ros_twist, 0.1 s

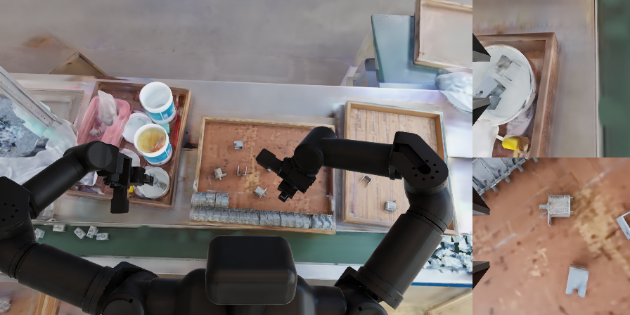R 342 -142 165, 1 -2 -100, 83 -56 2, 47. L 365 354 119, 10 -20 -98, -1 98 -20, 38. Camera 47 19 1227, 36 2 -93, 5 -100 0

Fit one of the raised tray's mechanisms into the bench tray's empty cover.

right_twist: {linear: {x: -0.065, y: 0.174, z: -0.050}, angular: {x: 0.00, y: 0.00, z: 0.00}}
right_gripper: {position: 0.047}
left_twist: {linear: {x: 0.000, y: 0.000, z: 0.000}, angular: {x: 0.00, y: 0.00, z: 0.00}}
left_gripper: {position: 0.038}
